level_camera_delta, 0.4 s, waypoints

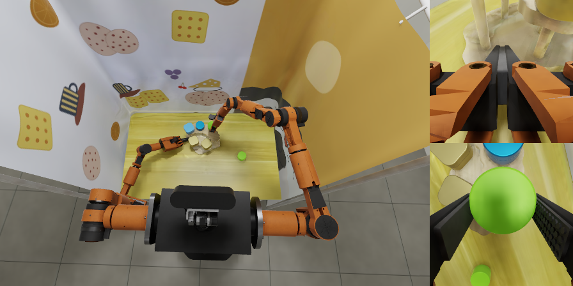R -1 1187 558, -25 97 8, 33 0 94, 54. L -172 1350 538, 75 52 42, 48 1 -87, 0. Camera 1377, 1 93 35, 100 -1 0

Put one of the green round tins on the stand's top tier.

R498520499500500500459 L499502498499500501500
